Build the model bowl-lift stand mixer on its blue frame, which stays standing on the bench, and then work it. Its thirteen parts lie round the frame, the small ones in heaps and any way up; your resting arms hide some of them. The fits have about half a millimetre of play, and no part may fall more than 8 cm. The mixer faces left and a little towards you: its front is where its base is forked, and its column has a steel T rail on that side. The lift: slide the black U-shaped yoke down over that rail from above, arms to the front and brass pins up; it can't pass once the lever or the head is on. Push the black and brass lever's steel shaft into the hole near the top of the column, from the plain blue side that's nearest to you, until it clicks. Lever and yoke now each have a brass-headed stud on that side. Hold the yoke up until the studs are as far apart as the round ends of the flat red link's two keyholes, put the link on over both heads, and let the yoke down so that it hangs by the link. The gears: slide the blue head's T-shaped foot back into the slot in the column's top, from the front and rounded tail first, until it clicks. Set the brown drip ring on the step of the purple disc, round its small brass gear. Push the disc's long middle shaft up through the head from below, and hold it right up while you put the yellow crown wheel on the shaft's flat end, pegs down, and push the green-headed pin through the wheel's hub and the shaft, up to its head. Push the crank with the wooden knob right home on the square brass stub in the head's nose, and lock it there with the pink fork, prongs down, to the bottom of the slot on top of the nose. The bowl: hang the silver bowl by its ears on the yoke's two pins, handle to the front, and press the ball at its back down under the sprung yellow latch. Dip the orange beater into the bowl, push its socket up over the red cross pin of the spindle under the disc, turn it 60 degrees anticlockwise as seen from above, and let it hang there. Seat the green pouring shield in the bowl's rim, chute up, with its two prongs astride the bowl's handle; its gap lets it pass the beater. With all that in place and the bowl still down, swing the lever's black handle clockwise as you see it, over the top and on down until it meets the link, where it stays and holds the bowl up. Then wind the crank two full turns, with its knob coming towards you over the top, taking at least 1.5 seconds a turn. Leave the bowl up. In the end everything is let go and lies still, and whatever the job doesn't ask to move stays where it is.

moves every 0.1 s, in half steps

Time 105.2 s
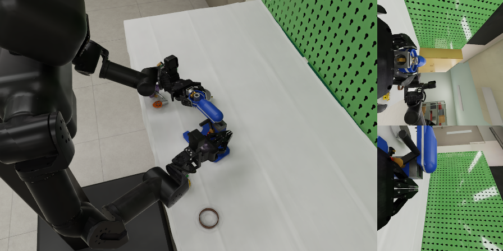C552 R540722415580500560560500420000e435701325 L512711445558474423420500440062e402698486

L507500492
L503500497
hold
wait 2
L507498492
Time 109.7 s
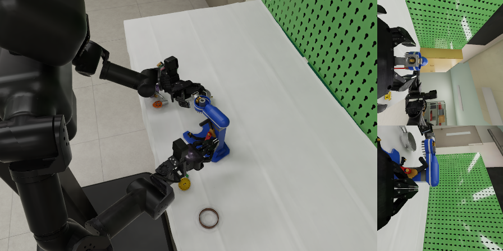C552 R528722406580500560560500420000e428699313 L512713446558474423420500440078e402698486

L489508513
L491506514
L491506514
L492506512
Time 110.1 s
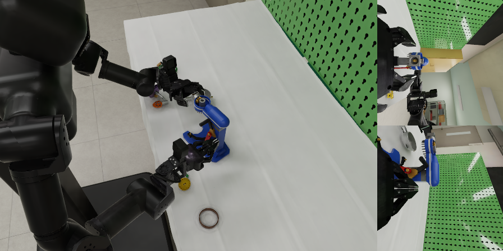C552 R528722406580500560560500420000e428699313 L510714448558474423420500440078e401698486

L494504506
L497502503
hold
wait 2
R496506494494490500540 L470502509502496505500
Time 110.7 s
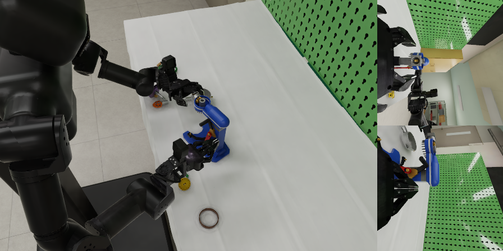C552 R528723405579501561561499421005e428698312 L509714449559475423421499439078e399698487

R489512488489482501540 L442506516505494510500
R488512485487480502540 L425514516506494515500
R492506493493488502536 L449512508503498510500
R492504491493486502524 L449514506502496511500
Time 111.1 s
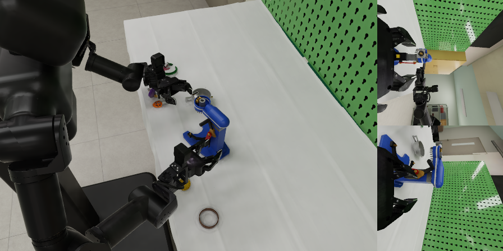C552 R526725403572506570570494429058e430695306 L498715452564481425424495436078e385694495

R484510490489480502512 L439514511503492516500
R486514485485480501500 L426520513506494519500
R486514487487478502500 L427528511507492522500
R485514488486476504500 L427530511507490523500
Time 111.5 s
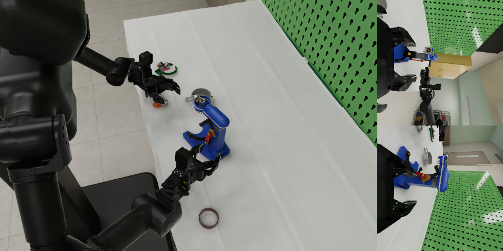C552 R523728400560515579580489441065e433690300 L486718455571493430430489430078e373685502

R486514487486480504500 L428532507507490522500
R486512487487480502500 L430532508507490522500
R483514488487476502500 L428532507507490523500
R486514487487478502500 L430532508505492523500
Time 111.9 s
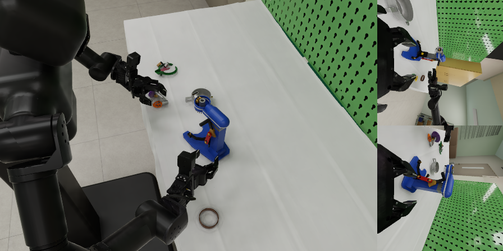C552 R520731397547524585588485456065e437685295 L473724457577507436438482424078e363673508

R485518482484476503500 L430536506507490528500
R479522480480470504500 L432540506510484533500
R484522478480472504500 L482530490508486532500
R484520480482472504500 L533524478507488530500
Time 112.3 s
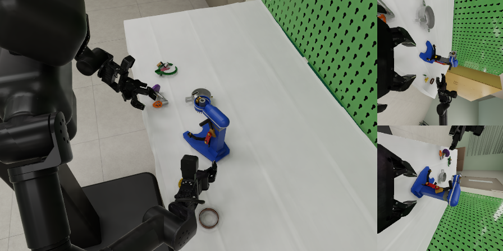C552 R516735393528537589596483477065e442680292 L466732458579530446453474416078e361663514

R488514485487480502500 L547502480505492516500
R489514483485480501500 L527490490
R479522482482472504500 L508494496
R482522477480468504500
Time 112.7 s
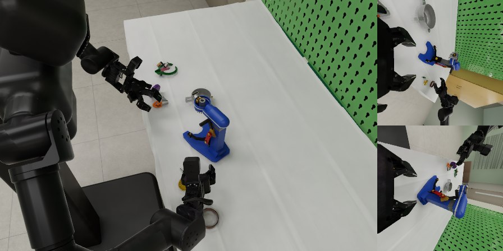C552 R512739389510548587599484498065e446677291 L470732456579534449456474414078e363664514

R482522477480468504500
R482520477480470504500
R482520477480468504500
R482520477480468504500
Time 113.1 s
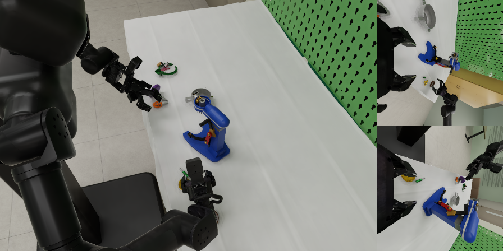C552 R508743383489561579597488523065e452675293 L470732456579534449456474414078e363664514

R484518480480468502500
R483518482482472502500
R487516487485476501500
R487512489489480502500
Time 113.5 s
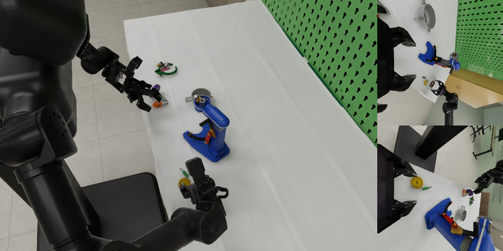C552 R505747379473570567590494542065e456675296 L470732456579534449456474414078e363664514

R492506497495488502500
R493506496496490501500
R489508494493488502500
R490508492491488501500
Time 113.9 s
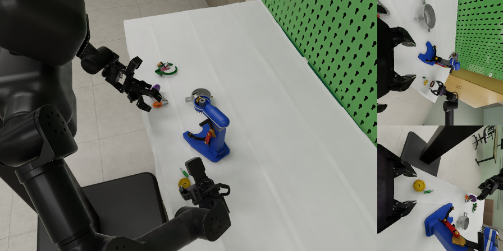C552 R504748377468573561587497550065e458675298 L470732456579534449456474414078e363664514

R489508494491486501500
R490510492493486502500
R494506498497492501500
R496502501
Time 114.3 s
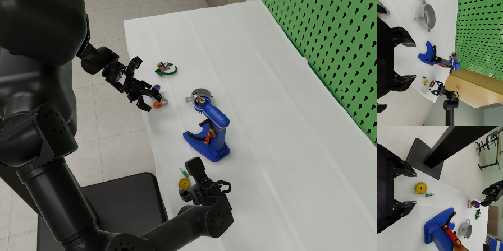C552 R503750376464575556583499555065e460675299 L470732456579534449456474414078e363664514

R495500502
R495502502
R495502502
R496502501
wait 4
R498496506486500493500
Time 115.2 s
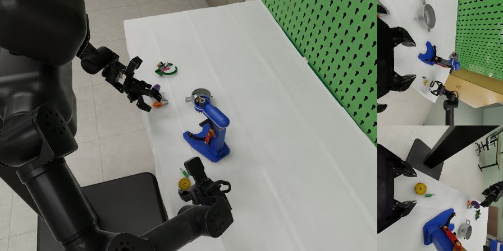C552 R502750376464576554583500555065e460675299 L470732456579534449456474414078e363664514

R495494509473500486500
R495484515472498484500
R495486513472498484500
R495486513472496484500
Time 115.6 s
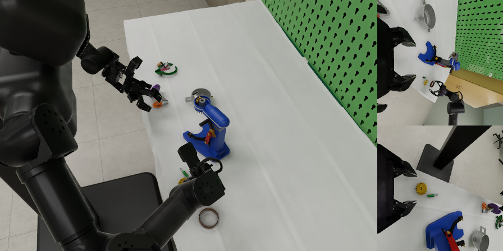C552 R502749378473590535583504555065e461672298 L470732456579534449456474414078e363664514

R494488513472496484500
R496492511484498490500
R497494509
hold
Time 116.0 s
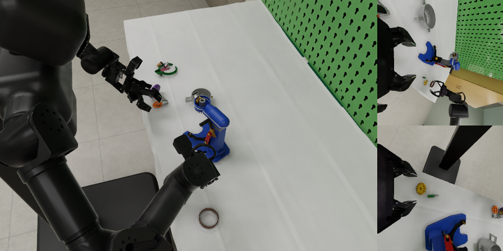C552 R501748379477594526583505556065e463672299 L470732456579534449456474414078e363664514

hold
hold
R496502505487502489500
R492504510476502479500
R485500520477500480500
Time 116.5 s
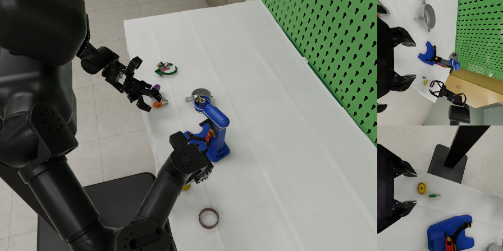C552 R501748380487598515584503554065e464673301 L470732456579534449456474414078e363664514

R486500516479500482500
R490500511483500488500
R491502514483500488500
R494502513479502482500
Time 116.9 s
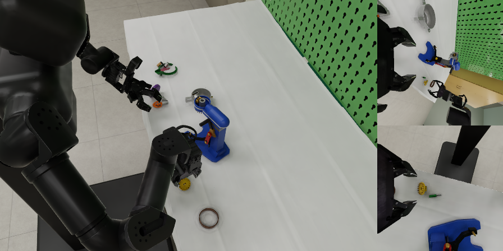C552 R499749381499600500585501552065e467675307 L470732456579534449456474414078e363664514

R488502515484500486500
R492500510494498494500
hold
hold
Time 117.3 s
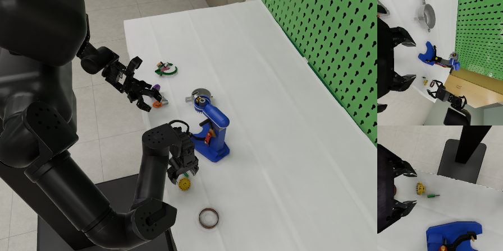C552 R498749383503600495585500552065e468677311 L470732456579534449456474414078e363664514

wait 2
R503528499
R503554497
R496560492
R496550494
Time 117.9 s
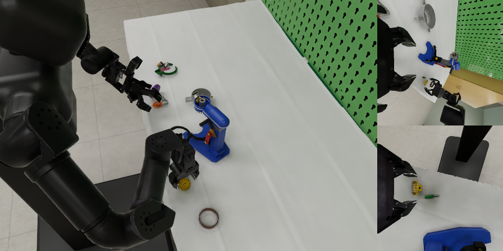C552 R499758382504600495585499553065e467679312 L470732456579534449456474414078e363664514

R497538497
R498528499
R500516500501502503471
R500506500501502503471
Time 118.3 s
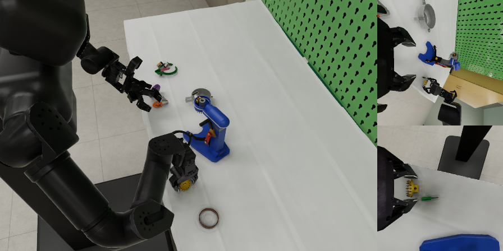C552 R499762382503600495585500552052e466681313 L470732456579534449456474414078e363664514

R500502500500500500481
R498502499500500500489
R498502499500500500489
R498502499500500500489
R498488499
R498476499
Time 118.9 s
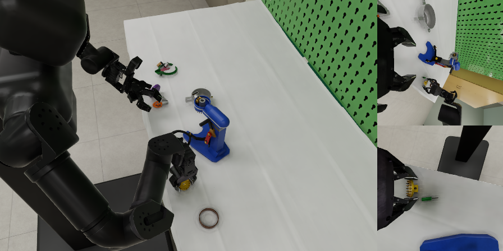C552 R498761382502600495585501552048e466680313 L470732456579534449456474414078e363664514

R502456501
R506440502
R508460503
R506486500
